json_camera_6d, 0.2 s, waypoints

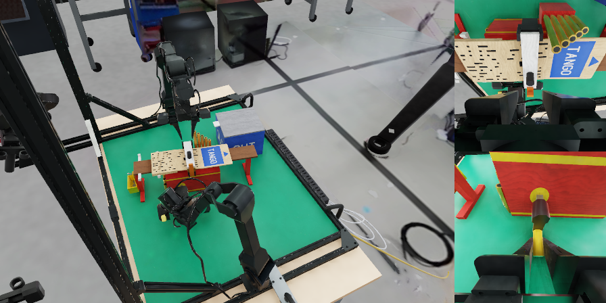R -166 204 1249, -13 -5 99, 98 -16 12, 15. L -148 -57 1183, 10 94 31, 98 -14 13, 34. Camera 1052, 0 -70 -71
{"right": {"position": [-0.166, 0.204, 1.249], "rotation": [-0.157, -0.985, -0.070, 0.979, -0.165, 0.123], "gripper": 0.015}, "left": {"position": [-0.148, -0.057, 1.183], "rotation": [-0.167, -0.296, 0.940, 0.981, -0.142, 0.130], "gripper": 0.034}}

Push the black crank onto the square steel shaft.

{"right": {"position": [-0.167, 0.201, 1.251], "rotation": [-0.153, -0.986, -0.069, 0.979, -0.160, 0.123], "gripper": 0.000}, "left": {"position": [-0.148, -0.057, 1.183], "rotation": [-0.169, -0.297, 0.940, 0.981, -0.143, 0.131], "gripper": 0.034}}
